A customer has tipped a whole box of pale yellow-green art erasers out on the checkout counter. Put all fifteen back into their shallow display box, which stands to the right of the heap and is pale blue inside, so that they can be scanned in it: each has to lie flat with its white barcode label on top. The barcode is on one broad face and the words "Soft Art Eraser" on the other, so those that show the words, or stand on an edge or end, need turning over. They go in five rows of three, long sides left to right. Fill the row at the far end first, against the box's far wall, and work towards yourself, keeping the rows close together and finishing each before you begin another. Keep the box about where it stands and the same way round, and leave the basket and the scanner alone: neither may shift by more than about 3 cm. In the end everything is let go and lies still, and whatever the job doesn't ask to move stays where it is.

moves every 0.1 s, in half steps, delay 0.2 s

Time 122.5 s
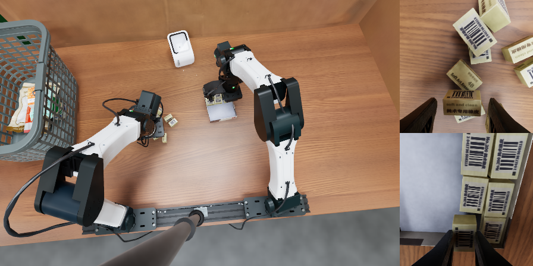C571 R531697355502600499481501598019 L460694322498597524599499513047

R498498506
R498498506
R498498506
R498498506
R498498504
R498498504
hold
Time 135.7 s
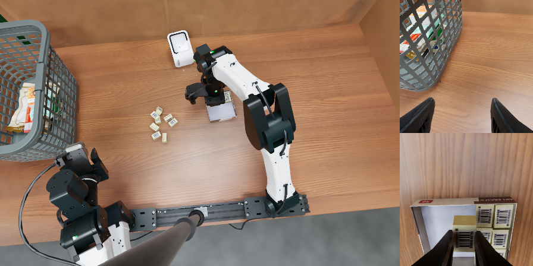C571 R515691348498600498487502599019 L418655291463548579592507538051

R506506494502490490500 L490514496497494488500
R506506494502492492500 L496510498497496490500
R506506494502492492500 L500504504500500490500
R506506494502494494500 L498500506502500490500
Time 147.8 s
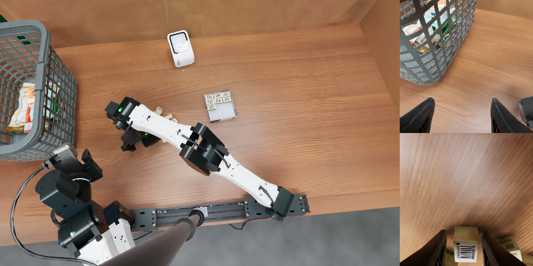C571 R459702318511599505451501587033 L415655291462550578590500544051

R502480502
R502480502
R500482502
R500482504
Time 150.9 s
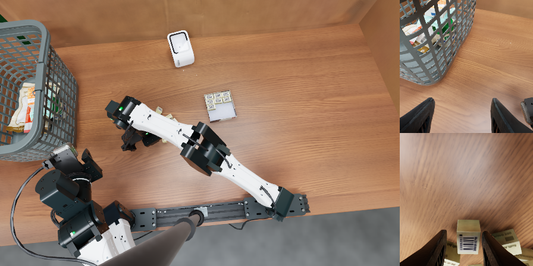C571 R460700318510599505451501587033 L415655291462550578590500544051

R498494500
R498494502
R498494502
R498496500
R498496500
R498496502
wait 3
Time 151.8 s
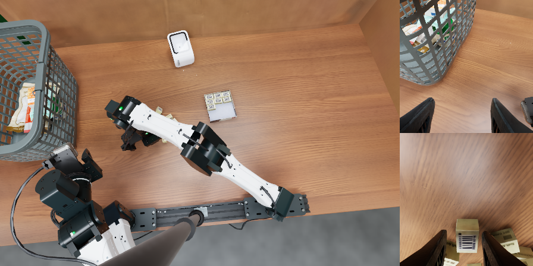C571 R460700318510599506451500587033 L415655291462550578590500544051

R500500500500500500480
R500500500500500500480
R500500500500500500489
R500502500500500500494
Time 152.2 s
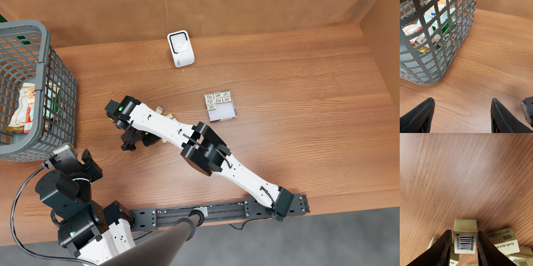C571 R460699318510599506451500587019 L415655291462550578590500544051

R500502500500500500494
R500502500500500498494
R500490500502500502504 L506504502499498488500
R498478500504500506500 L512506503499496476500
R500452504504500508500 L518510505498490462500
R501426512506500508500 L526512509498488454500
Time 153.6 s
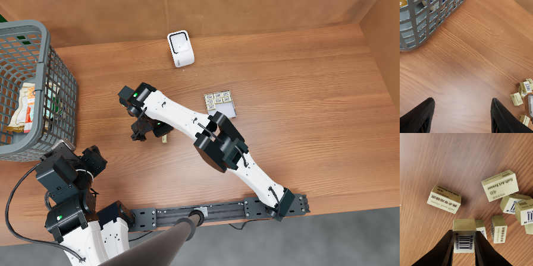C571 R474691325509599506456499590019 L422660294480568570576466556051

R586498536498510496500 L537512516494490462500
R559502521498506496500 L527506511495492474500
R561502521498506496500 L530506509495492474500
R567502525498508498500 L531508512493492472500
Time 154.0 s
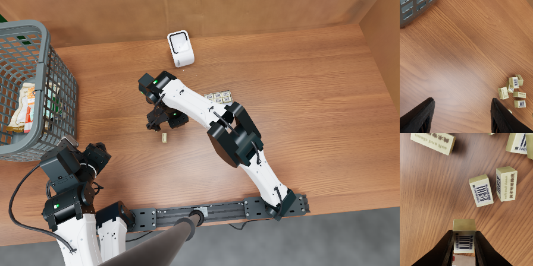C571 R487690332510599505464499593019 L426663297489574566566456561051

R583500530498512498500 L535512514490490467500
R563498525498510498500 L528508509493494476500
R561500523498510498500 L532508510491492476500
R567502523498510498500 L535508512489492473500
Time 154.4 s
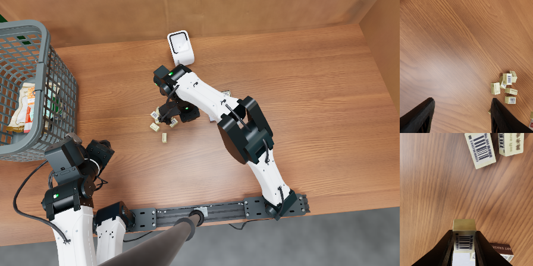C571 R497689337510599504470499595019 L429665298495578562557451566051

R581504526496512496500 L539512516486490469500
R590502535498514498500 L541514518486488469500
R588504534498514498500 L543512522486486469500
R583506530498514498500 L543510524487486471500
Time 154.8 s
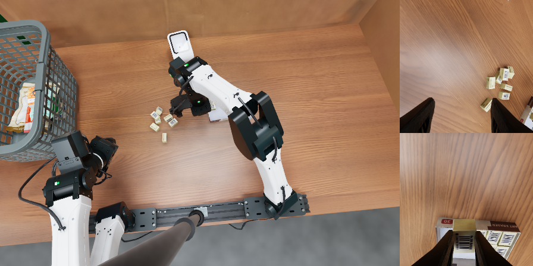C571 R508689342510599503477500597019 L434667301503583556548450572051

R567512523498508498500 L551514529484482467500
R553518519 L558518533480480465500
R534518508 L566524533474476465500
R520516501496496496500 L569526531472474467500
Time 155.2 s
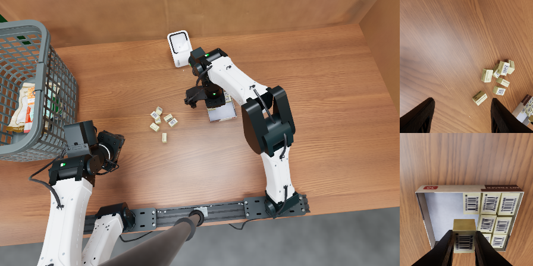C571 R519689347510599502484499599019 L441671305512588546536453580051

R512514495496496496500 L571526532471474471500
R510514495496498496500 L568526533471474475500
R510514495496498496500 L569528531471476479500
R510514495 L569530529473478481500
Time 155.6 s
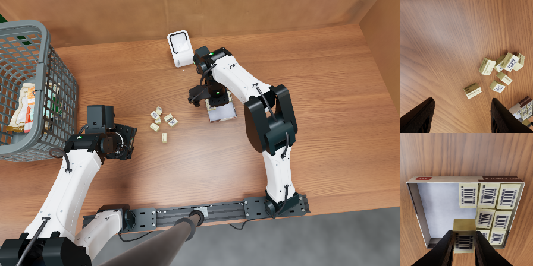C571 R520690348510599503483499598019 L451677311520593531521465591051

R510514495 L569528527475480485500
R510514495 L567528525477482487500
R508512496 L549518518483486489500
R506510498 L541518514486488491500
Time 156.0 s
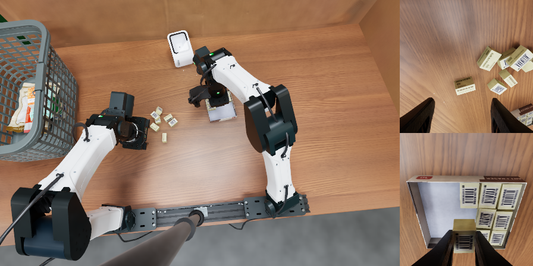C571 R521690348511599502482500598019 L461683316524595519511478597051

R506508498 L539516514488490493500
R504508498 L541520514488492493500
R502508498 L536516510490494494500
R500506498 L530512507490492494500
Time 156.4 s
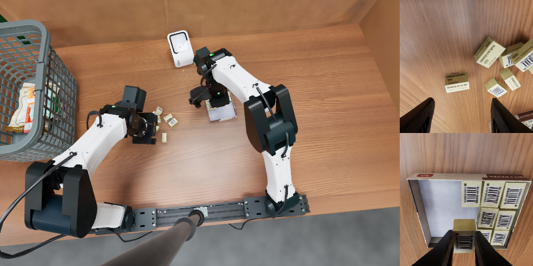C571 R521690348512599502482500598019 L466686319525596514505485599051

R500506498 L526510507492492494500
R500506498 L526510507492492494500
R500504500 L522508503494494494500
R500504500 L518510497494496496500
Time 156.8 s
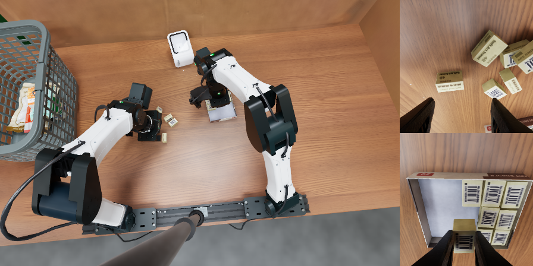C571 R521691348512599502482500598019 L468688321526596511501488599051

R500504500 L514512493494496496500
R500504500 L513514489494498496500
L513510489494498496500
L511510487494500498500
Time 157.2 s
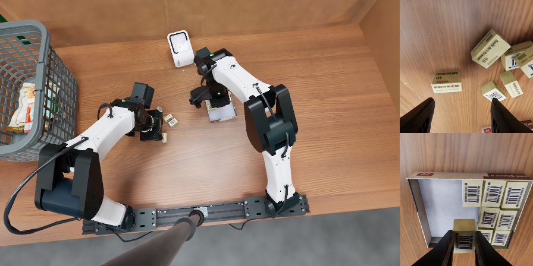C571 R521691348512599502482501598019 L469689321526596511498489599051

L511510485494500498500
L509510484494502498500
L509510486494502498500
L511510487494502498500
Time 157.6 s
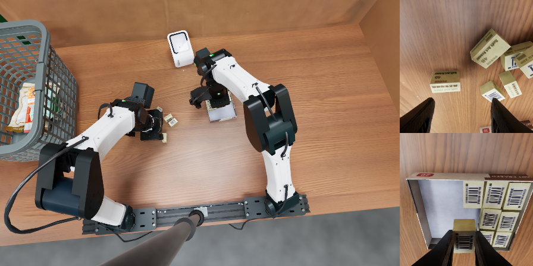C571 R521691347512599501482501598019 L469690321526596511497490599051

L509508486
L505506488
L500504490
L500504492
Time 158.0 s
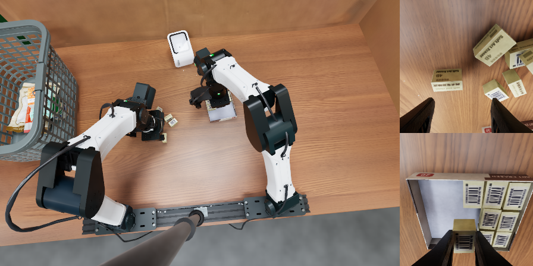C571 R521691347512599501482501598019 L470690321527596509498491600051

L500504494
L498502496
hold
hold
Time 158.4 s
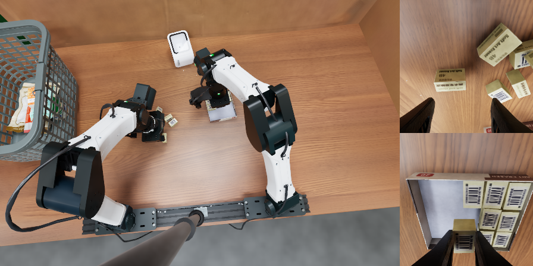C571 R521691347512599501482501598019 L470691320528596508498492600051

hold
R502512502498502500500 L498516494496502502500
R506526502494502498500 L497530490490502503500
R506524500 L497528490490502503500
R502514500 L497528490492502504500
L496524492492502502500
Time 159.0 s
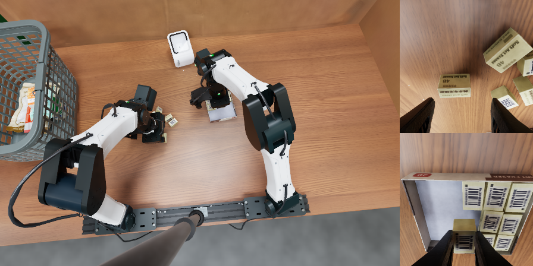C571 R522695348513599498483504598019 L470694318527596504498497600051

R496496502 L496520492494502502500
R498496502 L498512498
R496496502
R498496502
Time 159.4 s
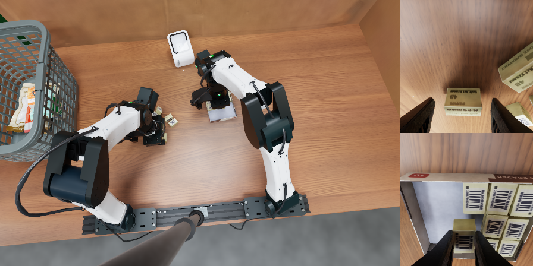C571 R523695348513599498483504598019 L470697317526597500498501600051

R498496502
hold
hold
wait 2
R500506498
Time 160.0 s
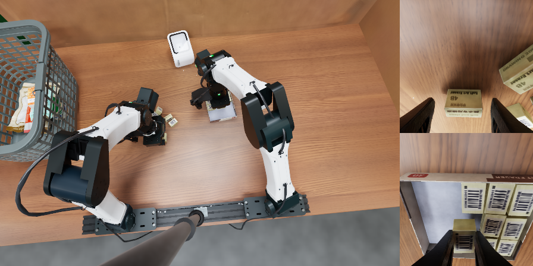C571 R522695348513599498483504598019 L470697317526597500498500600051

R500512496498498498500
R502512494
R502512494
R502512494
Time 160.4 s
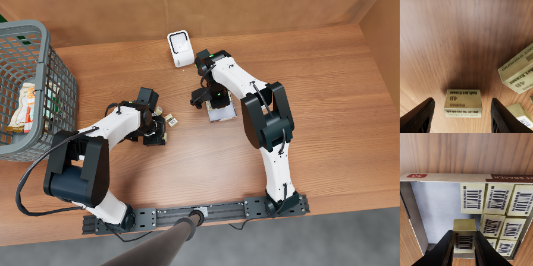C571 R522695348513599498483504598019 L470697317526597500499500600051

R500512494
R500512494
R498512500498500500500
R496512504502500502500
R493508512506500502500
R493504512506500502500
R496504506
R498504502
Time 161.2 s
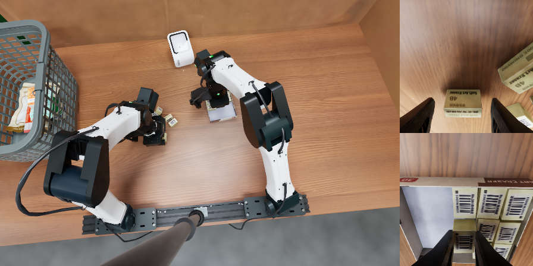C571 R521696350512599501483501598019 L470697317526597500499500600051

R498504502
R498504502
hold
hold
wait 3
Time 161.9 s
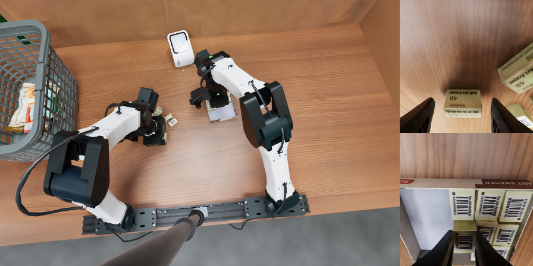C571 R521697350512599501483501598019 L470697317526597500499500600051

hold
R498498500502500500514 L500498500500500500472
R500498500502500500508 L500498500500500500472
L500498500500500500486
L500498500500500500494
L500498500500500500494
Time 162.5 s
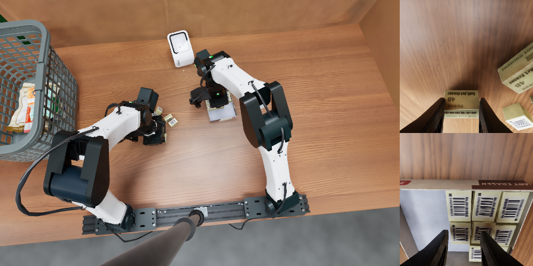C571 R521697351512599502483500598027 L470697317526597500499500600031

L500498500500500500494
L500498500500500500504
R498462504506500504500 L498474506504498500500
R493426512512500507500 L493448512508496498500
R498418502512498509500 L496432510506500494500
R498416496515494513500 L499422512507502488500
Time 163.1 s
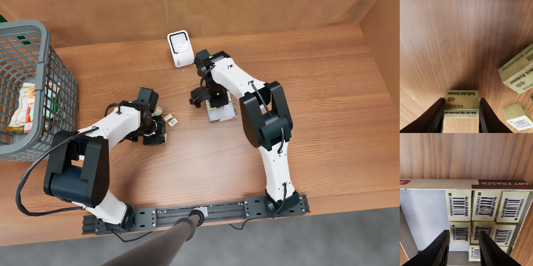C571 R521696350512599501483501598027 L470696316525597499499502600031

R488426469521484521514 L522430505499514478500
R479442439523474523515 L542442496494526470500
R481462447513478519508 L540460498497522474500
R477460439513474519500 L550468494495526474500
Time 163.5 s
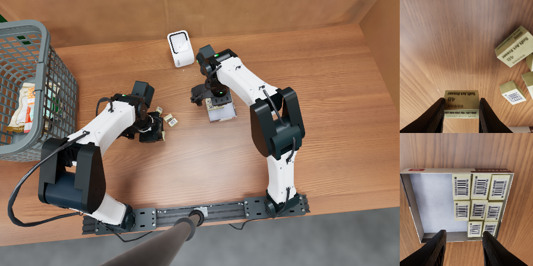C571 R522686348505599514479488597041 L471686316531595495503504600031

R477462433517472523500 L561468481489530473500
R481466433511476519500 L555472487493526476500
R477454435515472521500 L563470485493530472500
R477458431519470523500 L569468479490532469500
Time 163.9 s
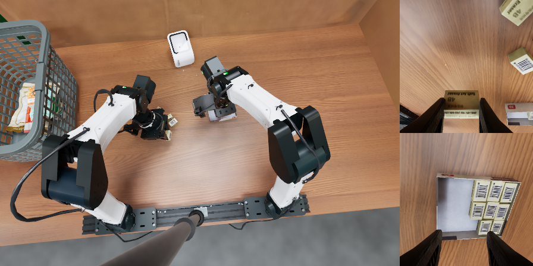C571 R521681338495597523470477593041 L478682315541590487516507598031

R483468433513472519500 L561472483491528474500
R479462433517470521500 L567470483489528471500
R478462429519466523500 L571466480488530467500
R481470435513472517500 L563474483491524472500
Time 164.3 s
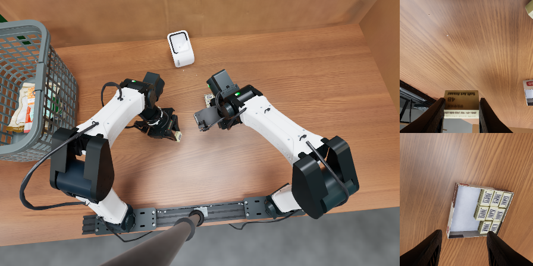C571 R519676330483593532462464585041 L486678312548584475531511595031

R479464435517468519500 L567466481492524468500
R477464431519466521500 L571452480490526463500
R483474439513470517500 L559460487494520470500
R479466439517468519500 L561458489496520464500
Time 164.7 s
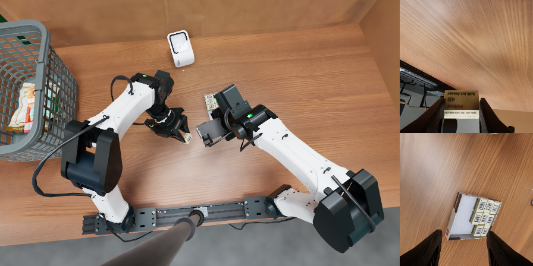C571 R518671319471587539455451575041 L495673309554575462544512589031

R479470437517468517500 L559456487494518464500
R481476439513470515500 L553462489496516466500
R479474449513472515500 L538470492497510470500
R480482453513472515500 L524478495497506476500
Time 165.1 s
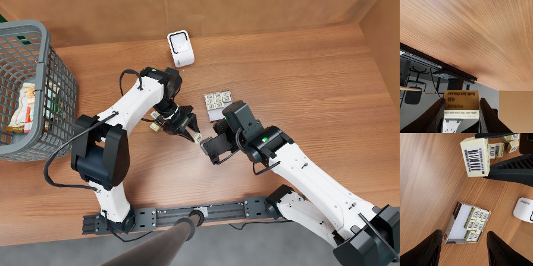C571 R517665311459580544450440562041 L503668308561566455554507584031

R482484453511474513500 L520480499497504480500
R484484459509476512500 L516484501497502484500
R480488467511476513500 L512486501499500488500
R477494471513476513500 L508490498499500490500
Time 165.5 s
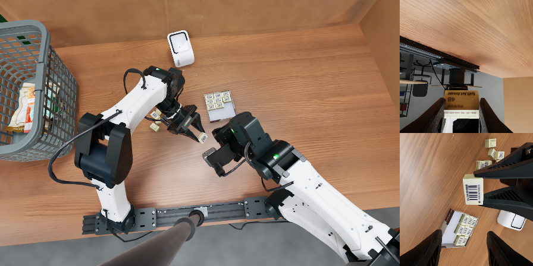C571 R515662306450574545448432552041 L505666307565560453557502582031

R477496471513476511500 L506492498498500494500
R479498473510478508500 L506492498498500494500
R481502483506482506500 L506492498496500494500
R482506491502486504500 L504494498
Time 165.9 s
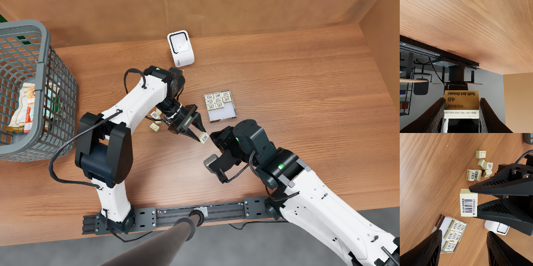C571 R513661303442567547448425541041 L506665307566559453557501582031

R486510493500490504500 L504496500
R490510492498492502500
R493510490496494502500
R493506490496494502500
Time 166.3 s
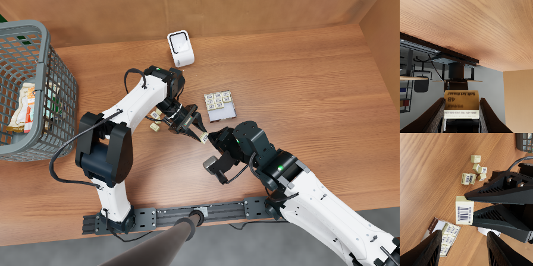C571 R512661304440565547448424538041 L507665307567557453557500582031

R495506490496494502500
R495504490496494502500
R495504490496494502500
R494504492498494502500
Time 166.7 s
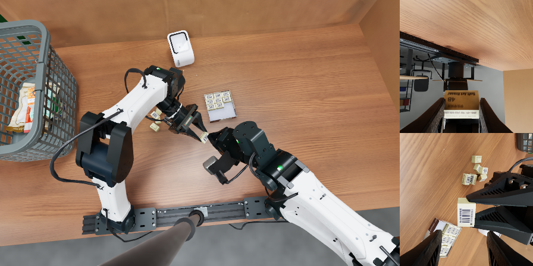C571 R511661303439565546448424538041 L507664307567556452557501582031

R496504494
R498502498
hold
hold
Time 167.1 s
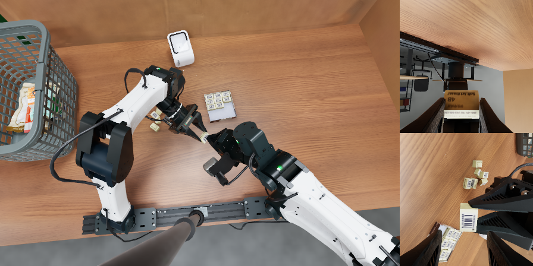C571 R511662302438565544447424538041 L507664307567556452557501582031

hold
hold
R496504510
R489508517
R491508512
